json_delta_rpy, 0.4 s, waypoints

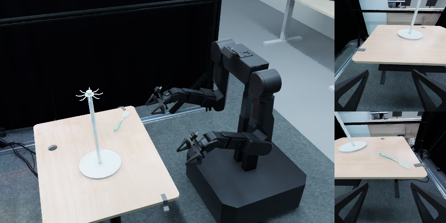R 557 -236 59, 93 -2 -37, -2 -100 -1, 99. L 557 226 64, 93 -1 -36, -1 -100 1, 99. Base. Camera 1122 1399 1219, -31 -76 -56, -92 38 0

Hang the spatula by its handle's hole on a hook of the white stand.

{"left": {"position": {"x": 0.0, "y": 0.0, "z": 0.1}, "grip": 1.00}, "base": {"forward": 19.2, "left": 3.8, "turn_left": 0.7}}
